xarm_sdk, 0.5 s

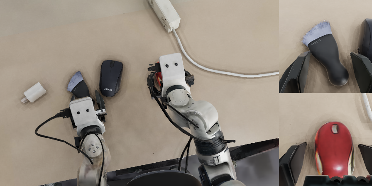R 351 -63 23, 67 7 -74, 10 -99 0, 71. L 318 140 15, 89 12 -44, 13 -99 0, 52. Camera 73 33 934, 25 -3 -97, -11 -99 0
right.set_servo_cartesian([351.3, -63.3, 23.3, -179.9, -42.6, 5.8])
right.set_gripper_position(746)
left.set_servo_cartesian([318.2, 140.4, 15.0, -179.6, -63.9, 7.4])
left.set_gripper_position(549)

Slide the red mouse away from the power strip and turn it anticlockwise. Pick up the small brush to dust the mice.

right.set_servo_cartesian([351.1, -65.5, 16.1, -180.3, -42.5, 5.5])
right.set_gripper_position(430)
left.set_servo_cartesian([316.5, 140.9, 8.5, -180.0, -63.7, 8.3])
left.set_gripper_position(0)
